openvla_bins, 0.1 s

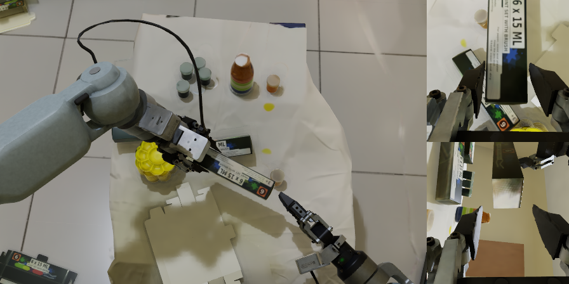R 139 111 1088, -69 -70 18, -8 -18 -98, 51. L -4 36 1093, 55 37 75, -47 88 -9, 44. Camera 1113, 0 -41 -91

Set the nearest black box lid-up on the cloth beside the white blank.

126 126 128 128 128 128 132 128 128 128 128 128 128 107
